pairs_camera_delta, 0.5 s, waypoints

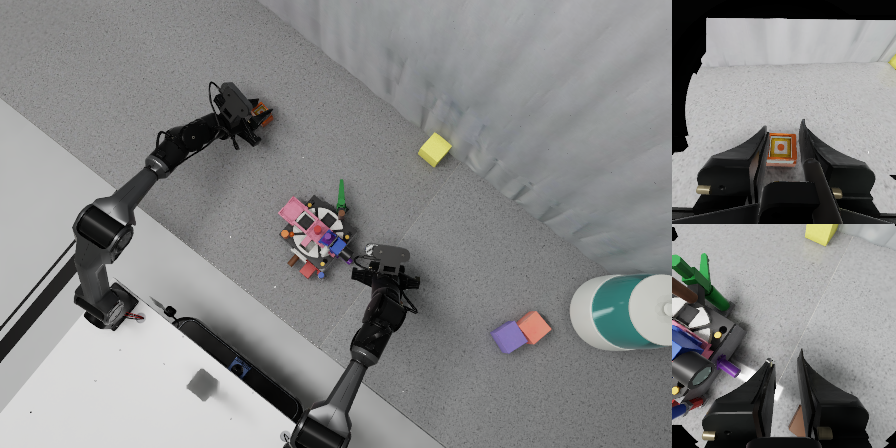R 112 83 1424, 8 -42 90, 99 14 -1, 22. L -180 -268 1495, 63 -44 64, 65 75 -12, 33. Camera 1503, 1 -16 -99

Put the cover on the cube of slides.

R: position x=+0 y=+0 z=+0 rotation rx=-0.1 ry=+0.1 rz=+0.0 grip=-1 | L: position x=-8 y=+3 z=-10 rotation rx=-0.2 ry=+0.0 rz=-0.9 grip=-1
